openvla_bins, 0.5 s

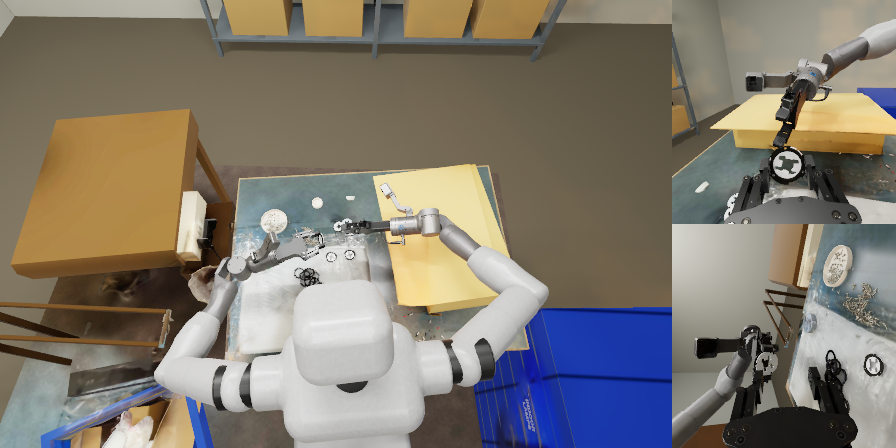R 34 16 1207, -97 8 24, 25 22 94, 50. L -53 50 1192, 94 -34 8, 34 83 -44, 37. Camera 1268, -2 -46 -89

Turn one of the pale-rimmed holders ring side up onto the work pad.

127 123 159 165 170 87 178 114 139 153 93 72 138 92
